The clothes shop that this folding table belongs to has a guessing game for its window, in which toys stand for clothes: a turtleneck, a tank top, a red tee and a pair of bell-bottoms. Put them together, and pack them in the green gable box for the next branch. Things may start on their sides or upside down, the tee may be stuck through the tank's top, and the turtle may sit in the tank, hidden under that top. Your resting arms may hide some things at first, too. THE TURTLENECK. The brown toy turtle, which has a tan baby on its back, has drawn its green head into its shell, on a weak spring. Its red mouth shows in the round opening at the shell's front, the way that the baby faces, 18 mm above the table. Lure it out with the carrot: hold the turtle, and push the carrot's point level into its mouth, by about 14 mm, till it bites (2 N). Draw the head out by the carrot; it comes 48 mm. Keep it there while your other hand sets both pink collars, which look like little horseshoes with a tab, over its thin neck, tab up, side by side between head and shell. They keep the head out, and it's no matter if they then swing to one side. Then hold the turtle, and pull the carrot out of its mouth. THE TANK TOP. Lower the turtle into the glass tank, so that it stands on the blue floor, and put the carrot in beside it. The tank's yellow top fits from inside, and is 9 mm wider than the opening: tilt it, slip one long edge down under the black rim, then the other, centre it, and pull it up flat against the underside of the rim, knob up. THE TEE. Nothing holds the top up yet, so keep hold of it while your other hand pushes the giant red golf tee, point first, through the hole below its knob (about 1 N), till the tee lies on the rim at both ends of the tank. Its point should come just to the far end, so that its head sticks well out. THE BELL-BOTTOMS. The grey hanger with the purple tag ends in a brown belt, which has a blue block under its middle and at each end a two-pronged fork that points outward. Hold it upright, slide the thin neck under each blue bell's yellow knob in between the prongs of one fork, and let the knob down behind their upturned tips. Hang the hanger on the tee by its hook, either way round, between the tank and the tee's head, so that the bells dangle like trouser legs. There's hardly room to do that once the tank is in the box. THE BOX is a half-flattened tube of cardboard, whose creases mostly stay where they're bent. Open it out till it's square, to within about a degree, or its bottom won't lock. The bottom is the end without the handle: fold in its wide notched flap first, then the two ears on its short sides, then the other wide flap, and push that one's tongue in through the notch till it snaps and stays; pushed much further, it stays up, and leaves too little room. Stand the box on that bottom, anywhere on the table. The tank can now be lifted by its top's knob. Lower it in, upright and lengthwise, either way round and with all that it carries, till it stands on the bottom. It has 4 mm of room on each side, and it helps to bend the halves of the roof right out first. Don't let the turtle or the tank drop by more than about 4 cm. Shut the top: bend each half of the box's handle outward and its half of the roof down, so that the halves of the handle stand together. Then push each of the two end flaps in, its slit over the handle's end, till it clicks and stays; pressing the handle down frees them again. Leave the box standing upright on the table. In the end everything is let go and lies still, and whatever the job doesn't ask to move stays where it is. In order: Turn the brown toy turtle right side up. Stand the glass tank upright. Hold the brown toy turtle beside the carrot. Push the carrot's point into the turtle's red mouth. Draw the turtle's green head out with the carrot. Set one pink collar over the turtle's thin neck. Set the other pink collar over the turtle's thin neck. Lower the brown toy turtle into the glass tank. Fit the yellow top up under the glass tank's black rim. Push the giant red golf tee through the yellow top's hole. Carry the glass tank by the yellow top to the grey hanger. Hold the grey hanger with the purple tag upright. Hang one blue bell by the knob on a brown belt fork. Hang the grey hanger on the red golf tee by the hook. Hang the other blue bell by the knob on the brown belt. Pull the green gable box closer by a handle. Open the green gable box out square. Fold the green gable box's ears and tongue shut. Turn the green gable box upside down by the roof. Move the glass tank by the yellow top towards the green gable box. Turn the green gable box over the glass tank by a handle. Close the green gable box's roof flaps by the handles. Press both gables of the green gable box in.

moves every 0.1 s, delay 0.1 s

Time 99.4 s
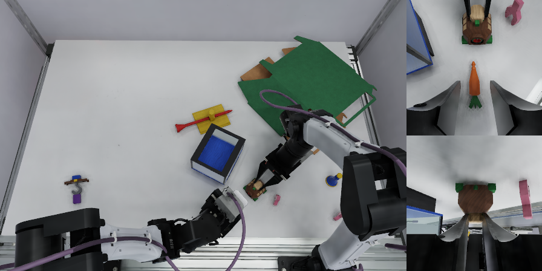C565 R539703307468591474565501424020 L519703290568546557563501423036

L501493503
L501494502
L501495501
L501496501
L501496501
L501496501
L501496501
L501496501
L501496501
L501496501
L500496501
L500502500500498499500
L500507500500497499500
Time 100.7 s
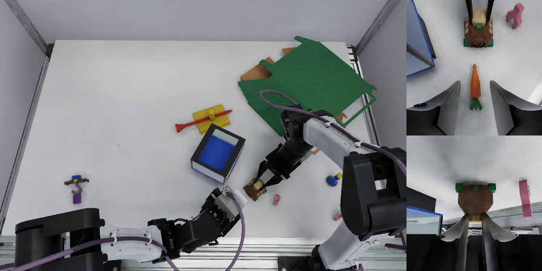C565 R539703307468591474565501424020 L519702291568544558565501424036

L500509500500497499500
L500514498
L499520497
L498522496498499503500
L497519496498499503500
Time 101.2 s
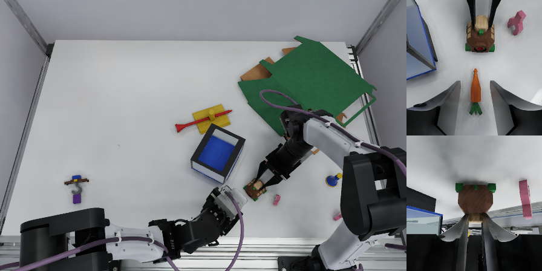C565 R539703307468591474565501424020 L519703292568542561567500426036

L497518496
L498518496
L498521496
L497520496499500503500
L497516496
